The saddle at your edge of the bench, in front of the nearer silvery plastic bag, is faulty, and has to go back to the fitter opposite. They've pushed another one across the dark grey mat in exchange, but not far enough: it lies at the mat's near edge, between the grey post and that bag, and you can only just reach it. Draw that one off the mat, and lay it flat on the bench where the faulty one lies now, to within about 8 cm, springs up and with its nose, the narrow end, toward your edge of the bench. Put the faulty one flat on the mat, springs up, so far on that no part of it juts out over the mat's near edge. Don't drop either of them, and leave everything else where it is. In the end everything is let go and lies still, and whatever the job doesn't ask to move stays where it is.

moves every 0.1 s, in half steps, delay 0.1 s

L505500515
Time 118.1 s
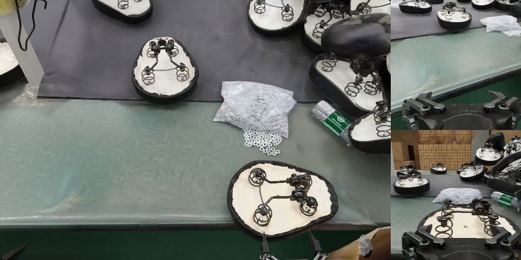C556 R555704322496527596600500504104e553679159 L420704307530557576593498465104e418670164

L512498533502498500500
L519494554504496499500e457518536
L523494565e447522547
L525498563502498500500
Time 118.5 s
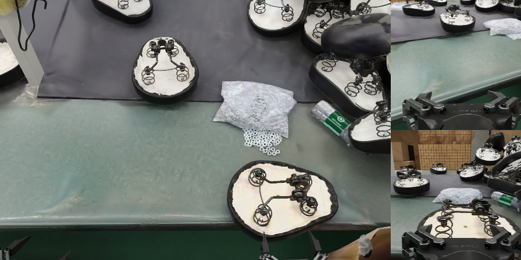C556 R555704322496527596600500504104e553679159 L423703317528557577594499467104e412673169

L525496567504496497500
L526496569504494497500e402490557
L526496571e384478568
L519502541
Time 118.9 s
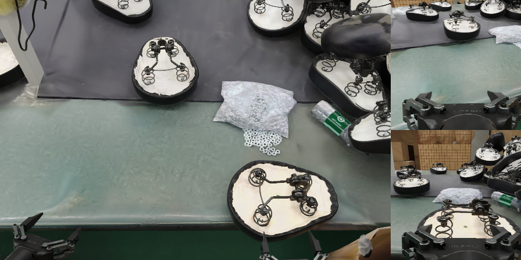C556 R555704322496527596600500504104e553679159 L427702331525554580596498471104e399675181

L517500544502498500500
L520500558502494500500e450502567
L526496571502496500500e442502587
L516498546
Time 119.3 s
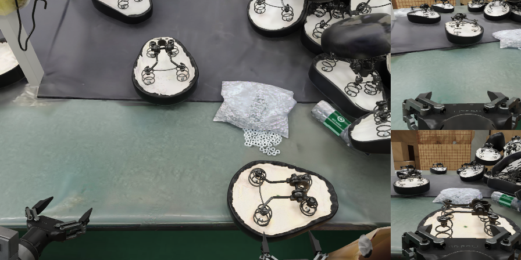C556 R555704322496527596600500504104e553679159 L431701342523553581596499473104e389675193

L516498546502498500500
L518500560502496500500e482512572
L524496573504496499500e480512586
L514498548
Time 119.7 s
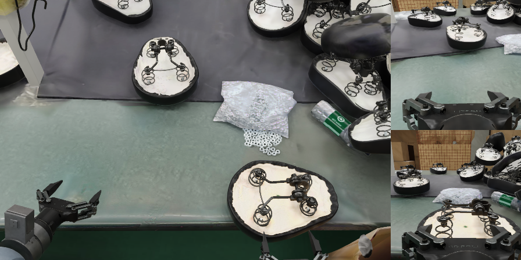C556 R555704322496527596600500504104e553679159 L435701353521552583597499476104e384677207

L516498546502496500500
L520498559e496510572
L526494571504496497500e494506584
L510496549
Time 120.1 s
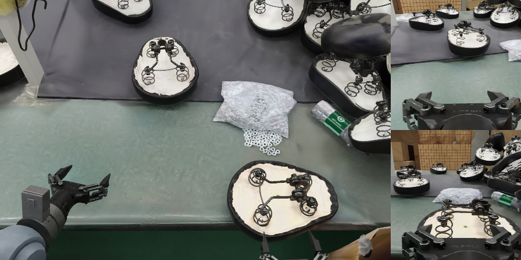C556 R555704322496527596600500504104e553679159 L438700364519550584598499479104e384680220

L516502546502498500500
L520502559502496500500e504502570
L524498573e504498584
L512498549500498502500
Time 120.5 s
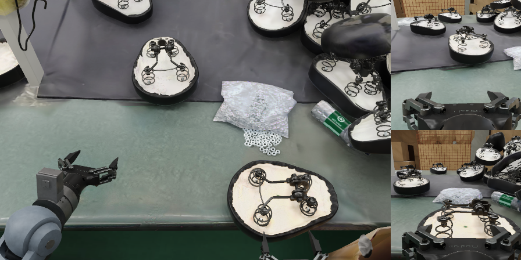C556 R555704322496527596600500504104e553679159 L442700375518549585598499480104e385681232

L512500549502496500500
L520506559e509494563
L522504571502496500500e507488578
L508500549
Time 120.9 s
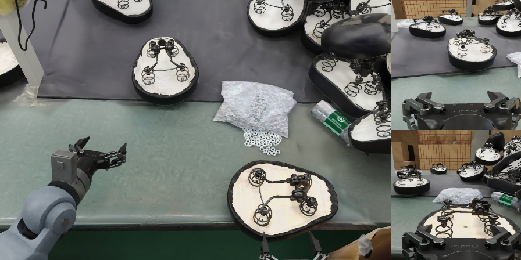C556 R555704322496527596600500504104e553679159 L445700386515548586599499483104e387680244

L516504546
L520506559500498500500e515488562
L522502573502496500500e519484574
L510502549
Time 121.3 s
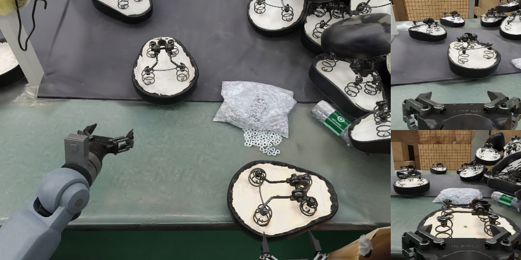C556 R555704322496527596600500504104e553679159 L449700397514547587599499484104e390679255

L512504549500496500500
L518504560e524486557
L524502573502496500500e527480566
L506502550
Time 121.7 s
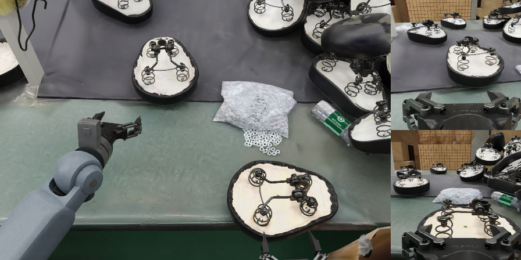C556 R555704322496527596600500504104e553679159 L453701407513547587599499486104e394677264

L512506547
L516504560502498500500
L524500573504496497500
L512506547e521480543
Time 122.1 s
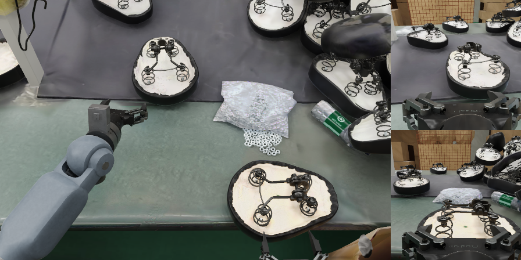C556 R555704322496527596600500504104e553679159 L457701420511545589599499488104e400675274

L509506541e515476538
L506502546500496502500
L514500544
L512502535
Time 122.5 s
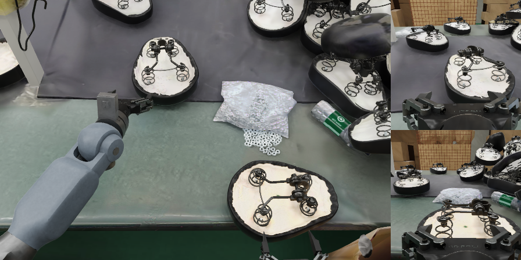C556 R555704322496527596600500504104e553679159 L460702428510545589599498490104e406672281

L505502530
L504500522
L507500517502498500500
L505500515e503486516
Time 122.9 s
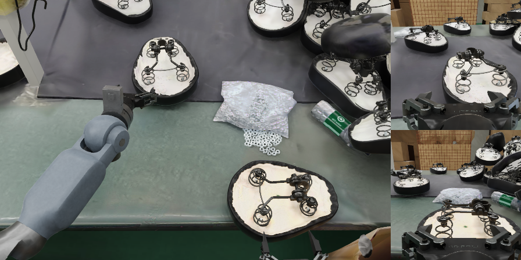C556 R555704322496527596600500504104e553679159 L460702432509545589600498491104e409670285

L506502513e501482516
L500498514
L498498514
L504500513
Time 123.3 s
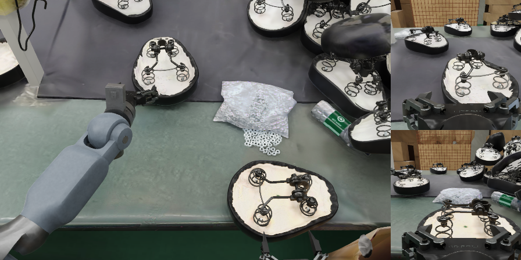C556 R555704322496527596600500504104e553679159 L460702435508544589600499492104e410668287

L508498509
L503498504
hold
hold
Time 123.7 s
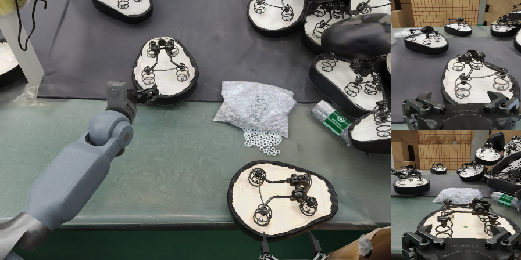C556 R555704322496527596600500504104e553679159 L461702436508544589600498491104e412668289

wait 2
L507512519500500500485
L512526536500500500485
L514542546500500500475
L506544548500500502483
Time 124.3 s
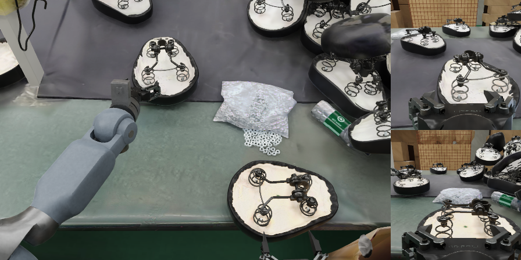C556 R555704322496527596600500504104e553679159 L465706442510543590599498490086e417666292

L498538537498498502490
L495528531
L497522531
L496518527
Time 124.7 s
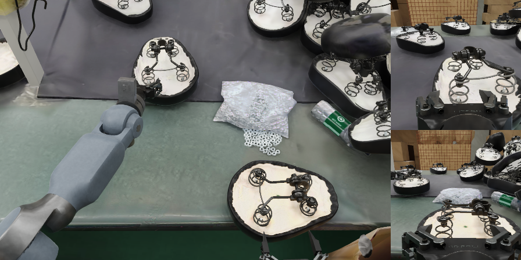C556 R555704322496527596600500504104e553679159 L466711449509544590600498490076e426663297

L493516521
L494512513
L498510511
L500508512
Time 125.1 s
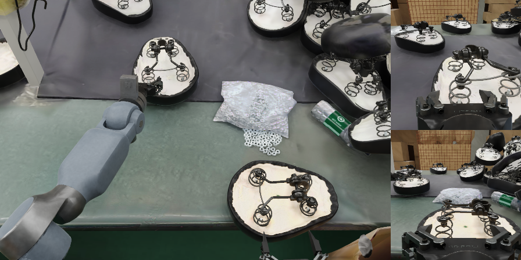C556 R555704322496527596600500504104e553679159 L466713452509544589600499491076e432659300

L498508512
L498508511
L496508511
L498506511
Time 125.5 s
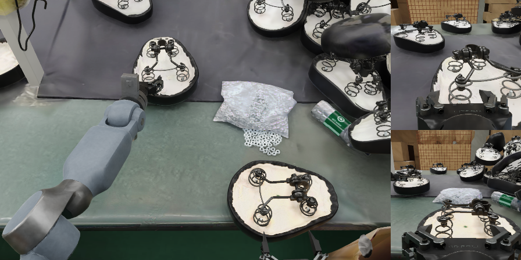C556 R555704322496527596600500504104e553679159 L466715454509544589600499491076e436657302

L497504507500500500460
L494504501498500500460
L498504498498500500460
L500500500500500500460
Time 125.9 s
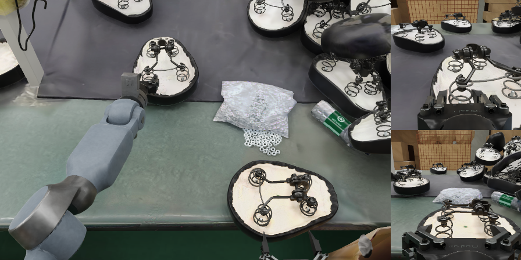C556 R555704322496527596600500504104e553679159 L466715455509544589600499490037e438655303

L498498502500500500464
L498498500500500500467
L498500500500500500468
L500500500500500500469
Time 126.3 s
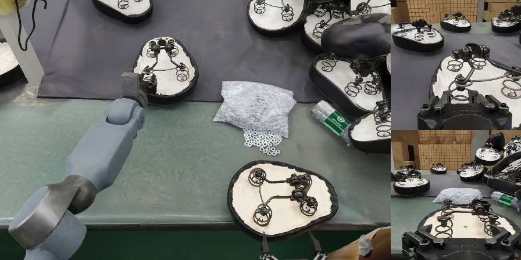C556 R555704322496527596600500504104e553679159 L466715455509545589599499490032e436656302

L498500500500500500469
L498498500
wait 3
L498500490
L496500478
L494498454
L496496438
L500498427
